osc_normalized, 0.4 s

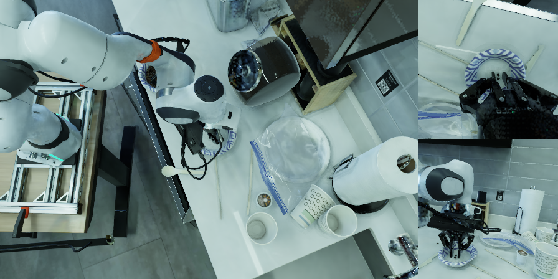R 523 17 25, 0 1 -100, -52 85 1, 26. Camera 533 -333 1071, -1 30 -95, 100 2 0

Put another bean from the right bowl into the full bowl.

[-0.002, -0.003, -0.023, 0.000, -0.002, -0.002, 0.41]
